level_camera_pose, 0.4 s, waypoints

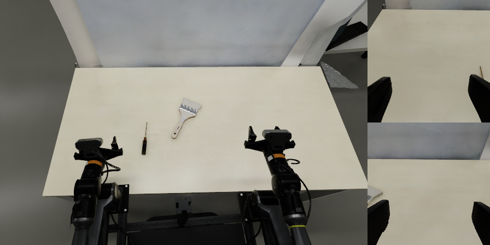R 301 697 331, 0 36 93, 100 0 0, 87. L -294 769 313, -11 46 88, 99 2 12, 85. Camera 953, 2 89 46, 100 -2 0
R575674333500536593600500500087 L427692328489546588599502512085

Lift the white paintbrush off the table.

R560677345489569571598519496079 L431696331496575566600498508074
